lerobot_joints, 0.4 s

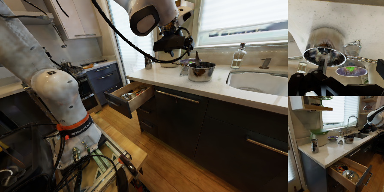R joints 6 -12 -33 -136 30 160 -57, 548 -269 207, 63 -4 -78, -2 100 -7, 84. Camera -19 -499 315, 61 61 -51, 65 -75 -13
{"j1.pos": 5.6, "j2.pos": -12.1, "j3.pos": -32.7, "j4.pos": -135.6, "j5.pos": 30.1, "j6.pos": 160.2, "j7.pos": -56.7, "grip.pos": 100}

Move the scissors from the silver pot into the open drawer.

{"j1.pos": 17.5, "j2.pos": -3.0, "j3.pos": -43.6, "j4.pos": -128.0, "j5.pos": 67.3, "j6.pos": 164.9, "j7.pos": -88.4, "grip.pos": 100}
